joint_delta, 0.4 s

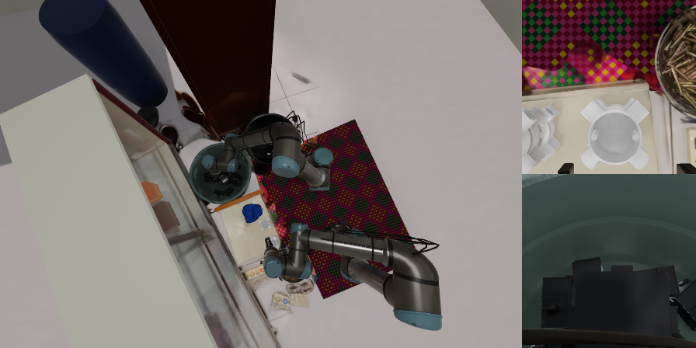R joints 66 -54 93 -121 -84 44, 626 -352 196, -8 15 -99, 93 37 -2, 67. L joints 65 -89 115 -115 -94 -24, 461 160 366, -4 -6 -100, 1 100 -6, 76. Camera 450 -31 1459, -6 -21 -98, -95 30 -1

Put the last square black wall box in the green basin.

R507560534423515505460 L500500500500500500501
